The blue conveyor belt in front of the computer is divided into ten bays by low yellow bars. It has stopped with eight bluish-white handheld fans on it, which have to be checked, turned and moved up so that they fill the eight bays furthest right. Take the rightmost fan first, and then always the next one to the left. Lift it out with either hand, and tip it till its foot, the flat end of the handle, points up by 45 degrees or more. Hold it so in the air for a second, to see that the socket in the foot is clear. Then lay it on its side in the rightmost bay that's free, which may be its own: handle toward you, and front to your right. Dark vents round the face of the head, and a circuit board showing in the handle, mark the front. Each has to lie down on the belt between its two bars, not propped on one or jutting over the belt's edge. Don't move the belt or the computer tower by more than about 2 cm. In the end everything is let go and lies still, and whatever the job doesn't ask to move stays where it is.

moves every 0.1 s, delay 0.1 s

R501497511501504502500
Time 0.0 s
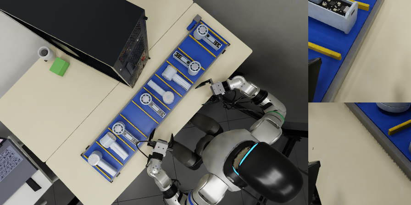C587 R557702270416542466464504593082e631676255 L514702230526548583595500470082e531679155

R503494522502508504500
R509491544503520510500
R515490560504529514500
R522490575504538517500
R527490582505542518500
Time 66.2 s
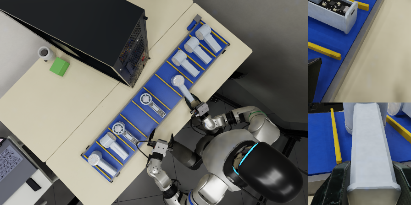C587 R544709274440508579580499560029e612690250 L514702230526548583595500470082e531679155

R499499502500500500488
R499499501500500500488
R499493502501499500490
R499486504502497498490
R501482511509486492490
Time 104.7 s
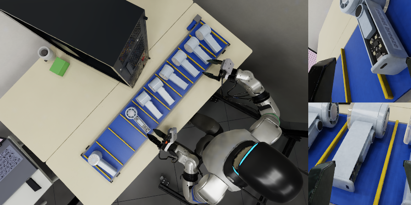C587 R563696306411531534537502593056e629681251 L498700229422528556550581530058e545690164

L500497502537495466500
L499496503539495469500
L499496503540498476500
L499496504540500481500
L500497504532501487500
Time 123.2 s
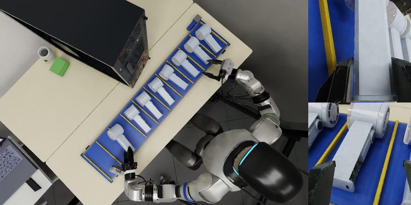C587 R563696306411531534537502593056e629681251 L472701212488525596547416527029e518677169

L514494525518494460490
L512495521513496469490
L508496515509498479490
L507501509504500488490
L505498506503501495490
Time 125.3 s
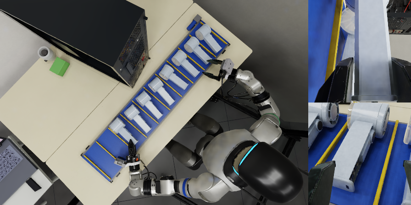C587 R563696306411531534537502593056e629681251 L475700221486509599499400509029e516678174

L501502500
L501502500
L501502500
L501502500
L502502502492501504490
L503503504485502509490
L502502502488502508490
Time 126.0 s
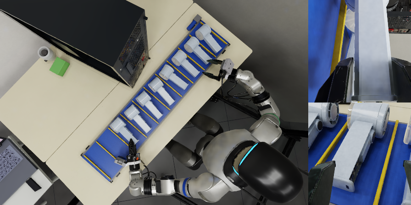C587 R563696306411531534537502593056e629681251 L476701222487515598501401515029e517679174

L496498498495500507490
L495503496498499504490
L495506496498499504490
L495506496497499503515
L495506496496499503515
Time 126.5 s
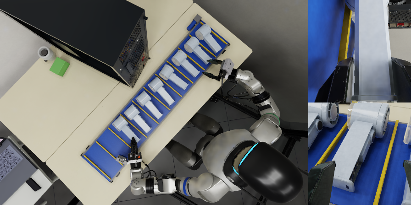C587 R563696306411531534537502593056e629681251 L478703222488519598505402519031e519681174

L499502492497500503511
L504501488497501502500e504498484
L514501479497503502500e510498476
L521500475498505501500
L520499479499505502500
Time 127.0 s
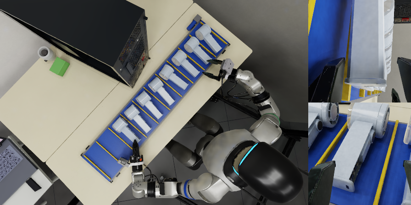C587 R563696306411531534537502593056e629681251 L481704218490520597507402521043e521681170

L515499484499504501500
L506490491499502502500
L498479496501501504500
L494474497501500505500e498492492
L493475497500499504500e498492492
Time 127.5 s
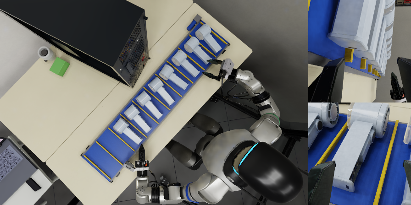C587 R563696306411531534537502593056e629681251 L488703213497522597505403522043e524681164

L493479498501499505500
L494486499501499504500
L493491497500498505500
L493492497500498504500
L493492497501498504500
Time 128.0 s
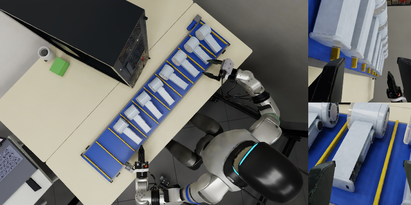C587 R563696306411531534537502593056e629681251 L488699213497522597505403522043e524680163

L494494498500499504500
L495494499500499503500
L497497499
L498498499
hold
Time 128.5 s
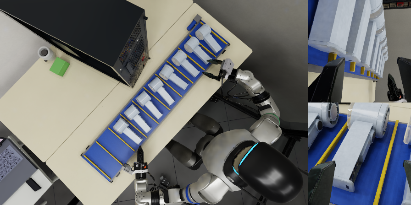C587 R563696306411531534537502593056e629681251 L486698213495522597508403522043e524680163

hold
hold
hold
hold
hold
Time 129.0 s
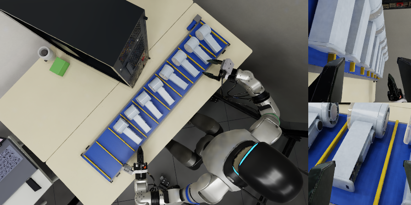C587 R563696306411531534537502593056e629681251 L486697213495522597508403522043e524679163

hold
hold
hold
hold
hold
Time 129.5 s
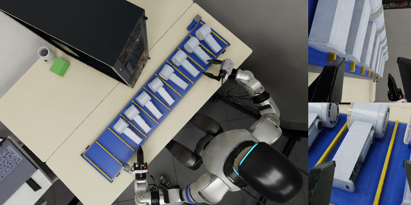C587 R563696306411531534537502593056e629681251 L486697213495522597508403522043e524679163

hold
hold
hold
hold
hold
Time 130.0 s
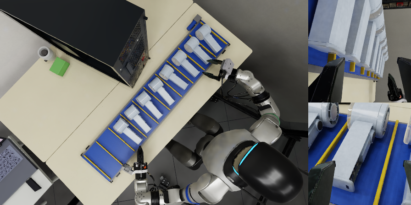C587 R563696306411531534537502593056e629681251 L486697213495522597508403522043e524679163

done
